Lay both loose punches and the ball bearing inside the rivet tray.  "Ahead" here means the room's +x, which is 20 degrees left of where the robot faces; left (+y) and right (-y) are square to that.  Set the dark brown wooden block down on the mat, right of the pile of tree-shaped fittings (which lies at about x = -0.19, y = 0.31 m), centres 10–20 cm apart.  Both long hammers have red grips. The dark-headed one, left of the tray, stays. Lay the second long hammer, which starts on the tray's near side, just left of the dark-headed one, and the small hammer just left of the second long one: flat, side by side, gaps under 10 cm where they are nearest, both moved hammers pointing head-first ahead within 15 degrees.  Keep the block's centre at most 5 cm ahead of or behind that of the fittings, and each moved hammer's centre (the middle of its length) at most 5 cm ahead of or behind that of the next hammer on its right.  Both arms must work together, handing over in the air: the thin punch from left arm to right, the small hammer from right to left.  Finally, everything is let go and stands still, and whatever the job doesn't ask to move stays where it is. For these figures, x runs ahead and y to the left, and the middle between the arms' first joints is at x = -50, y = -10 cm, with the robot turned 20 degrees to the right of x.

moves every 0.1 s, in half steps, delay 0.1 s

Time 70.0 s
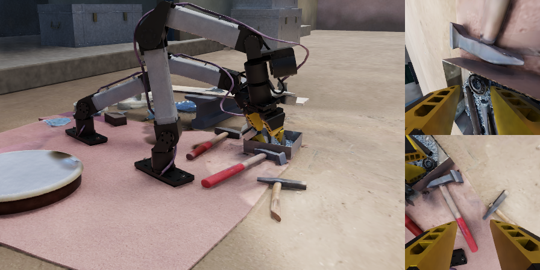C517 R543584530521597512550500413054 L557608575551578463431563536046

L493478506
L487466510
L478448517
L475430522
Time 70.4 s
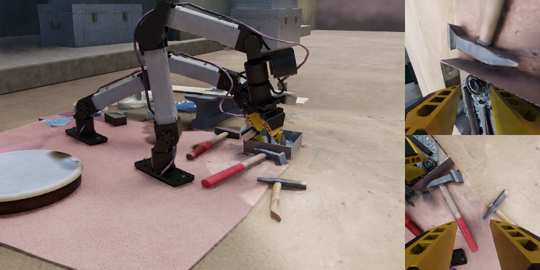C517 R543584530521597512550500413054 L555609575550578463430562536045

L464402533498498495500
L454380541498498495500
L430388568494486499500
L414402589488472503500
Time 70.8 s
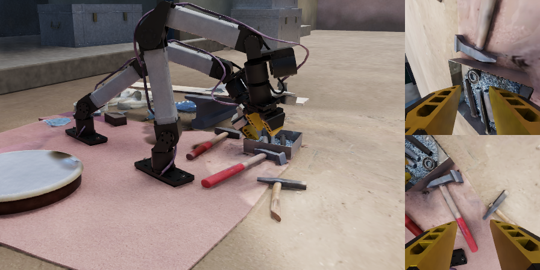C517 R543584530521597512550500413054 L548598578549579464429561536045

L389434607480456511491
L384452613477446512491
L382460612474438510491
L385458611474434510495
